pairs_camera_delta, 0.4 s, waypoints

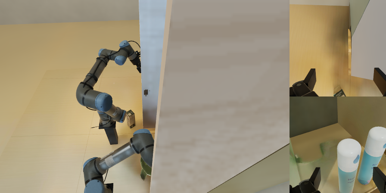R 397 593 1321, 78 60 17, -40 69 -60, 80. L -14 -229 1370, 48 56 67, 11 72 -69, 87. Camera 1739, 0 -66 -75

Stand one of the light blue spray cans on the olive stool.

R: position x=+10 y=+12 z=-13 rotation rx=-0.7 ry=+1.1 rz=+0.1 grip=+1
